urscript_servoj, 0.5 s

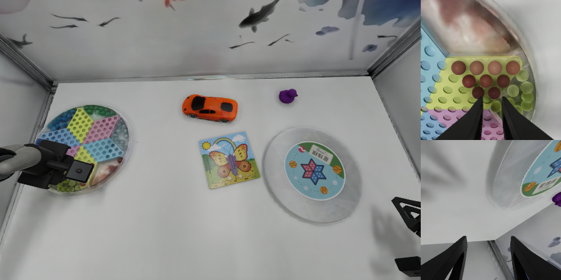R joints -38 91 -72 -95 -61 0 10, 377 -460 86, 69 7 -72, 39 80 46, 44. L joints -47 53 -55 -74 -21 -5 -65, 476 356 45, 1 1 -100, -97 23 -1, 18. Camera 350 -4 551, 39 -2 -92, -1 -100 1
servoj([-0.6608, 1.5952, -1.2570, -1.6575, -1.0635, -0.0082, 0.1790]) # right
rq_move(131) # right
servoj([-0.8147, 0.9209, -0.9525, -1.2950, -0.3647, -0.0863, -1.1327]) # left
rq_move(203) # left

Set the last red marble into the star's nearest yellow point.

rq_move(127) # right
servoj([-0.8562, 0.8852, -1.0247, -1.3844, -0.4390, 0.0428, -1.1424]) # left
rq_move(204) # left
